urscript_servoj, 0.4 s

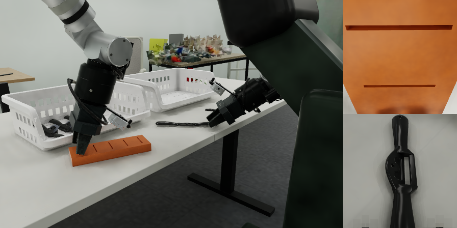R joints -17 -40 93 -88 81 49 24, 98 -66 18, 62 53 -58, 65 -76 0, 45. L joints -55 68 -99 -109 25 62 109, 196 359 44, 12 32 -94, -94 35 0, 57. Camera -387 640 307, 66 -69 -30, -73 -69 0
servoj([-0.3015, -0.6926, 1.6205, -1.5416, 1.4172, 0.8528, 0.4215]) # right
rq_move(127) # right
servoj([-0.9686, 1.1838, -1.7304, -1.9078, 0.4372, 1.0854, 1.9071]) # left
rq_move(91) # left

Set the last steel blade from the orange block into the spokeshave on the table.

rq_move(254) # right
servoj([-0.9681, 1.1835, -1.7308, -1.9050, 0.4359, 1.0843, 1.9062]) # left
rq_move(255) # left
